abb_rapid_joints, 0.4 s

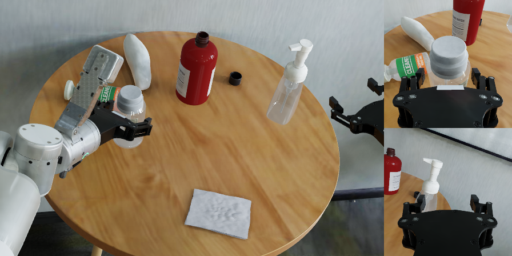R joints 13 33 -27 -80 15 -8 -3, 593 -229 152, 95 29 -8, 30 -90 31, 70. L joints -29 25 31 -58 -24 7 -23, 622 157 68, 74 -50 -44, -56 -83 0, 69. Camera -2 202 717, 67 -18 -73, -11 -98 13
T_ROB_R: MoveAbsJ [13.5,32.8,-27.4,-80.1,15.5,-7.9,-2.9], vmax, fine, tool0;
T_ROB_R: g_MoveTo 69.6;
T_ROB_L: MoveAbsJ [-28.9,24.7,31.1,-57.9,-23.8,6.6,-23.1], vmax, fine, tool0;
T_ROB_L: g_MoveTo 68.8;

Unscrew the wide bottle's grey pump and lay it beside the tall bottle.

T_ROB_L: MoveAbsJ [-30.0,22.6,31.8,-51.8,-23.1,2.0,-24.0], vmax, fine, tool0;
T_ROB_L: g_MoveTo 69.6;
